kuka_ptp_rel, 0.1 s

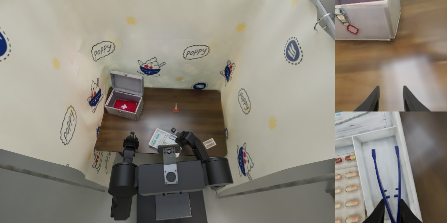R joints 0 13 19 -109 -21 25 83, 313 -83 59, 24 32 -91, 76 -65 -3, 17. L joints -17 -12 0 115 2 -4 -39, 353 240 96, 85 -2 -53, -14 -97 -18, 29. Camera -112 20 1296, 48 -3 -88, -7 -100 0

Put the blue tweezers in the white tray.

R: PTP_REL {A1 -0.11, A2 0.11, A3 0.51, A4 -0.12, A5 0.00, A6 -0.42, A7 0.17}
R: GRIP(14.0)
L: GRIP(29.7)
